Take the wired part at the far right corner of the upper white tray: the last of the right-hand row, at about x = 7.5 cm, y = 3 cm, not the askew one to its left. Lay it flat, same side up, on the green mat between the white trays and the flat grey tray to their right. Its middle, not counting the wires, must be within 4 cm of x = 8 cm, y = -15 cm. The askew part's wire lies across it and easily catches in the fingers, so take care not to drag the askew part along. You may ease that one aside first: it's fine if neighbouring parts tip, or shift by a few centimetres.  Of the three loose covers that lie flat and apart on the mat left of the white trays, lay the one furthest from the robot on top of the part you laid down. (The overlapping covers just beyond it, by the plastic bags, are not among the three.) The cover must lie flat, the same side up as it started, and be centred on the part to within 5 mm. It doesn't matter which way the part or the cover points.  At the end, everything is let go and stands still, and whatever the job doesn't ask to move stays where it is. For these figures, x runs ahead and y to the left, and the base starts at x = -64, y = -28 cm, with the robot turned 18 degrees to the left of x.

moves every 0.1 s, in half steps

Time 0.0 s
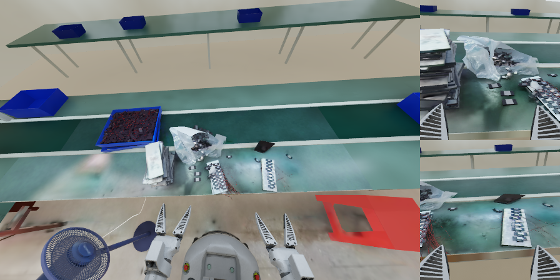C559 R566660246501545590600503498119e550639090 L457657252504541591600498496119e436640096 E500530

L500498496500506504500
L499498490498510506500
L496498476497522516495
L498496466496534522495
L487496457494544530492
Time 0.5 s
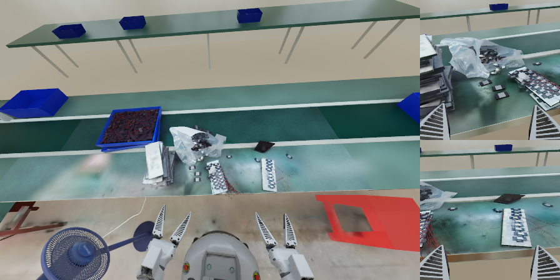C559 R566660246501545590600503498119e550639090 L458656248515543589598507480114e426638096 E500530

L483494451493550537494
L476492450493552541491
L475486452495552538494
L477480454497552538491
L477482454497552538494
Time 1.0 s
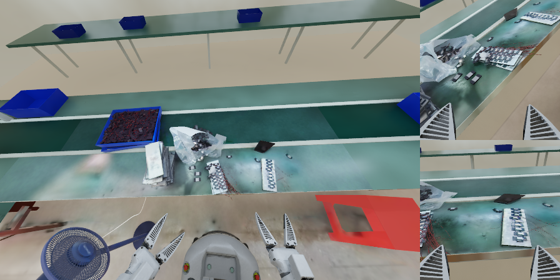C559 R565660246501545590600503498119e550639090 L457655234539558572570532436098e397617097 E500530

L479480455497552538491
L477478458497552538494
L475474462499552536491
L477472461499554536494
L481474461497554536491
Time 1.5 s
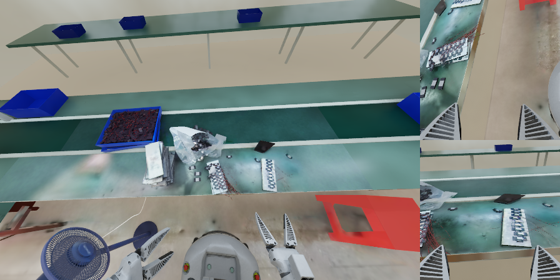C559 R565660246501545590600503498119e550639090 L454654219547578542512541410082e388593103 E500530

L483468463499552536494e501418538
L487468463498554534492e503406540
L482458465500554534494
L484452471500554534491
L482444475502552534494
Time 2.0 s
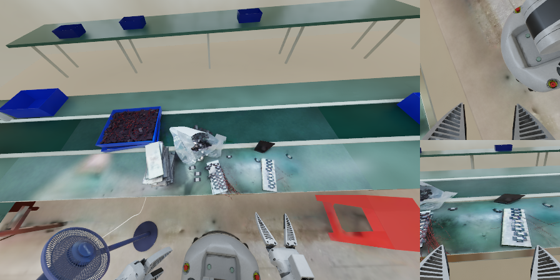C559 R565660246501545590600503498119e550639090 L452655204534593515457529415067e392570114 E500530

L484440479504556534491e545354541
L488442477503560536494e563362542
L493448484503562536492e577378543
L499454492502560534495e583402538
L508464499504548526494
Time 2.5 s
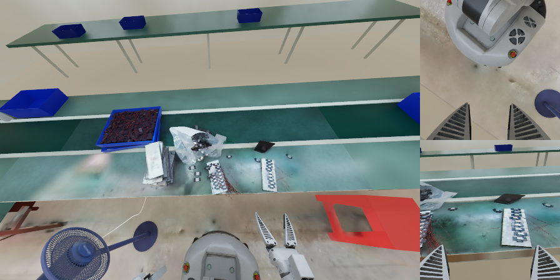C559 R565660246501545590600503498119e550639090 L448651197510599501419509442054e405545124 E500530

L508486493499538520500
L499524480499520514500
L500544474500508506500
L499566480e502500502
L497580490e515506511
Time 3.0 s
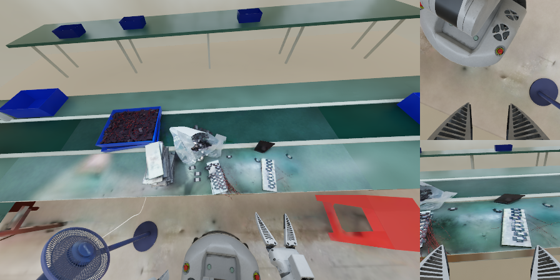C559 R565660246501545590600503498119e550639090 L448659192500600499410500457050e411542126 E500530

L502566504
L500568502
L498554498
L498536496
L498518500e512494505
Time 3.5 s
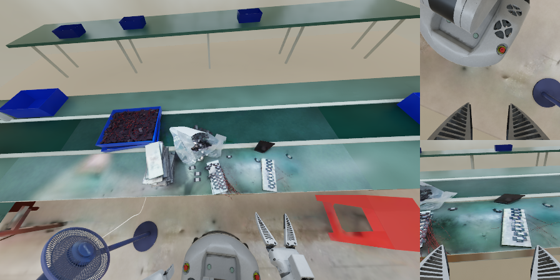C559 R565660246501545590600503498119e550639090 L449673192500600500410500457050e413547129 E500530

L496508500e512490503
L504494506
L502498502
hold
B505500498
B510500496
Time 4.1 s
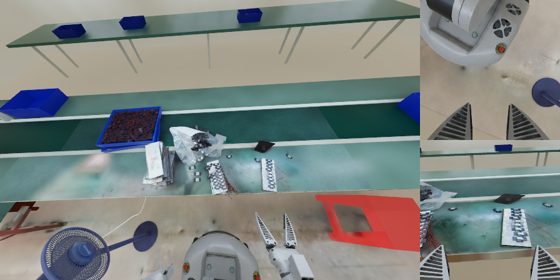C559 R566660246501545590600503498119e550639090 L449673192500600500410500457050e415546130 E500530

B515499495
B519499494
B521499494
B521499494
B521499494
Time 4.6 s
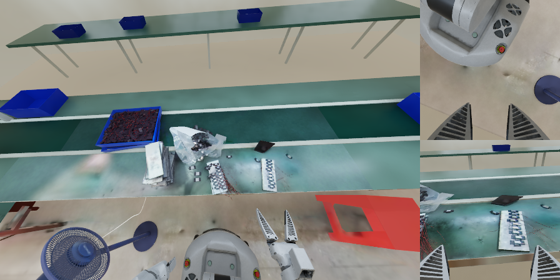C559 R568660250502545590600503496119e550639094 L450673198500600500409500458050e415546136 E500530

B521498494
B521498493
B522498493
B522498494
B522498494
